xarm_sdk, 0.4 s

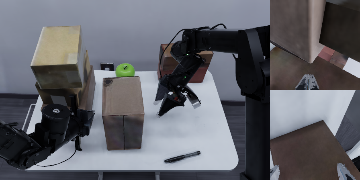R 305 -104 119, -39 51 -77, -90 -4 43, 74. L 278 113 114, 78 -41 -47, 52 1 85, 0. Camera -120 -4 698, 65 -3 -76, -2 -100 2
right.set_servo_cartesian([304.8, -103.9, 118.8, 150.6, 28.2, -102.3])
right.set_gripper_position(718)
left.set_servo_cartesian([278.0, 112.6, 114.0, 118.9, 12.7, 69.1])
left.set_gripper_position(0)

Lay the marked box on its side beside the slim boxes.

right.set_servo_cartesian([302.0, -80.4, 120.8, 150.5, 28.3, -102.4])
right.set_gripper_position(715)
left.set_servo_cartesian([278.1, 99.4, 115.5, 118.7, 13.0, 68.9])
